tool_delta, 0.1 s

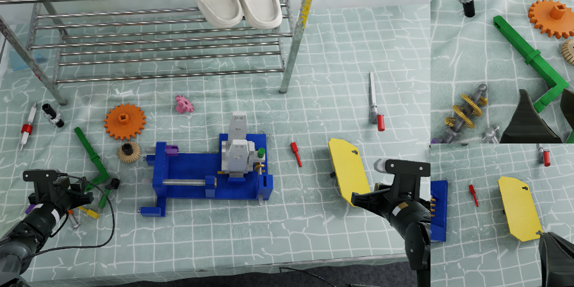R 321 689 225, 10 79 61, 99 -3 -13, 0. L -347 832 290, 8 65 75, 100 -10 -2, 37. Camera 899, -1 90 43, 100 1 0

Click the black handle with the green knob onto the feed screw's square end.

R500500500 L484529498485497519501
